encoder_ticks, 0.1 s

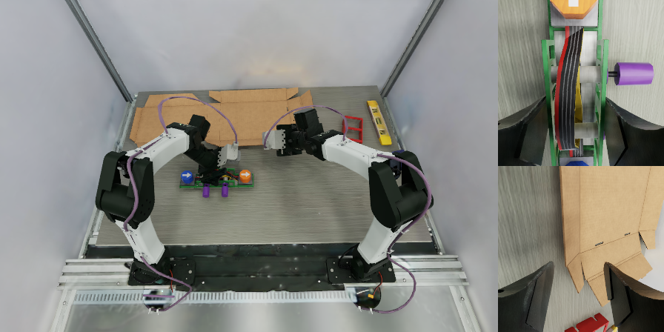R joints 24 103 67 -10 -10 -73, 439 -113 93, 56 44 -71, 78 3 63, 53. L joints -18 105 73 -52 32 70, 311 143 52, -8 -54 -84, -100 0 9, 54. Camera -112 24 853, 50 1 -87, -1 -100 -2
2316,3216,2814,1933,1935,1217,53,1843,3241,2881,1457,2411,2845,54

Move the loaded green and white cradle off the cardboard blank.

2316,3216,2814,1933,1935,1217,52,1826,3110,2803,1470,2408,2811,13
